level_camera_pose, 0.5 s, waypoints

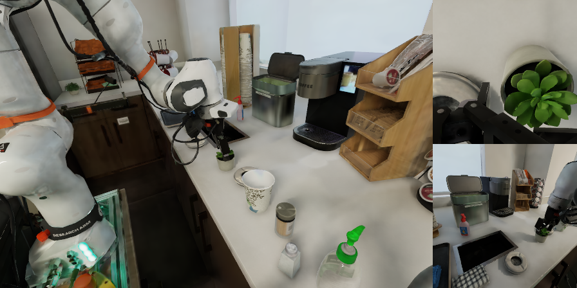R -11 423 663, 14 99 4, -25 0 97, 88. Camera 484, -4 49 87, 100 9 0
R497606416514599504475500597088

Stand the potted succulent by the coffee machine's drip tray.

R499611417516599504474500597088
